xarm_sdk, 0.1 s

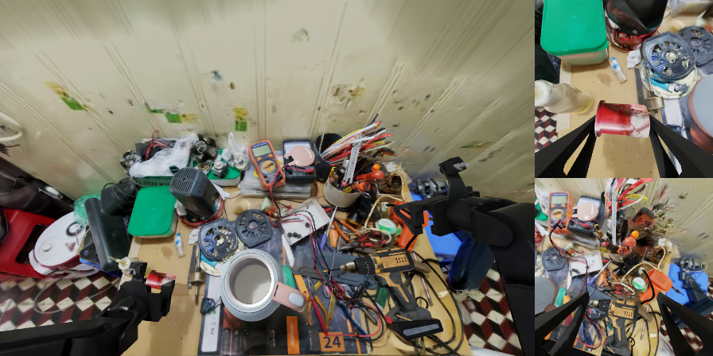R 411 -317 280, 55 16 -82, 26 -96 -1, 99. L 266 311 97, 59 -6 -81, -9 -100 1, 67. Base. Camera 219 27 730, 50 0 -86, -1 -100 0
right.set_servo_cartesian([410.7, -316.8, 279.9, -179.3, -35.2, 14.8])
right.set_gripper_position(845)
left.set_servo_cartesian([266.4, 311.0, 97.5, 179.3, -36.1, -4.8])
left.set_gripper_position(565)
base.move(0.0, 0.0, 0.0)

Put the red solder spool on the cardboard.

right.set_servo_cartesian([410.9, -316.5, 279.9, -179.3, -35.2, 14.9])
left.set_servo_cartesian([265.3, 313.1, 79.6, 179.3, -35.9, -4.9])
left.set_gripper_position(220)
